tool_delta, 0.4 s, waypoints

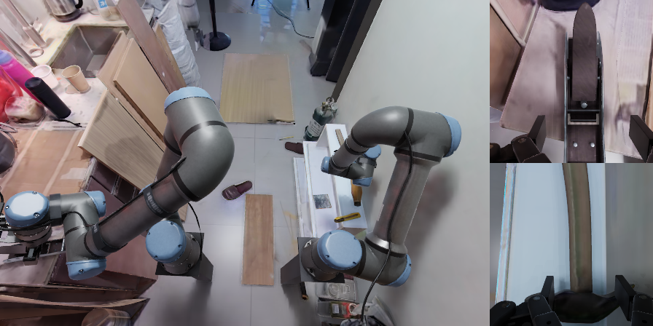R 605 1128 669, 15 92 37, 99 -16 0, 59. L -639 784 150, -51 86 -10, -18 1 98, 77. Camera 839, 1 87 50, 100 -1 0

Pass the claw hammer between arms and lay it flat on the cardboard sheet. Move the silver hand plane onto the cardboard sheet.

R498499514499500499501 L498499515500500500501
